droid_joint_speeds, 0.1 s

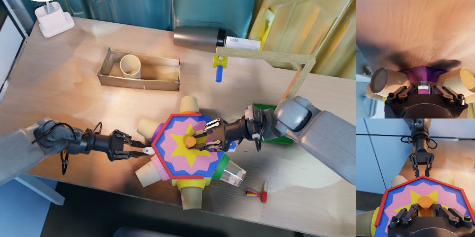R joints 18 55 -90 69 61 14 -49, 480 13 121, -15 78 -61, 98 19 0, 30. L joints 12 -37 63 -68 132 25 -43, 455 147 52, 16 -85 -50, 98 18 0, 22. Camera 120 -13 1089, 40 7 -91, 18 -98 0

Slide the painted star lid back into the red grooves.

[-0.01, 0.03, 0.01, -0.07, 0.02, 0.02, -0.08, 0.44, 0.00, 0.00, 0.00, 0.01, 0.01, 0.00, 0.00, 1.00]
